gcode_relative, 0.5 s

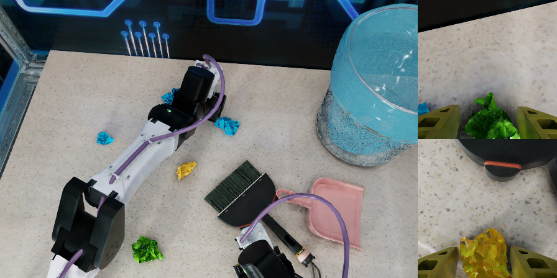R 256 -86 14, 42 20 -88, 50 -87 3, 41. L 652 47 29, 73 -20 -65, -27 -96 -1, 45. Camera 167 7 759, 44 3 -90, 9 -100 1

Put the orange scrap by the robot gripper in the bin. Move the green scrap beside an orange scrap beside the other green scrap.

T1 G91 G1 X0.5 Y0.2 Z-0.3 A-0.1 B-0.1 C0.1 S33.3
T2 G91 G1 X0.3 Y0.0 Z-0.3 A-0.2 B-0.1 C-0.1 S27.6
